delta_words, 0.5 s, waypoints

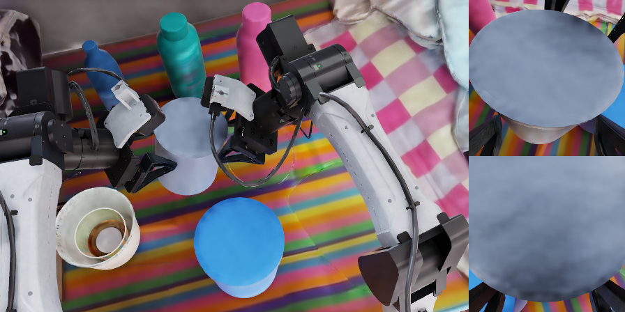R -56 595 354, -70 71 0, 8 8 99, 70. L -165 573 329, 62 69 37, 53 -2 -85, 76. Camera 880, -6 88 47, 100 7 0

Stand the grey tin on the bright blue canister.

R right 30 up 65 near 80 tipaway 4 ccw 2 tipleft 4 close 1 L right 50 up 43 near 77 tipaway 2 cw 1 tipright 2 close 1
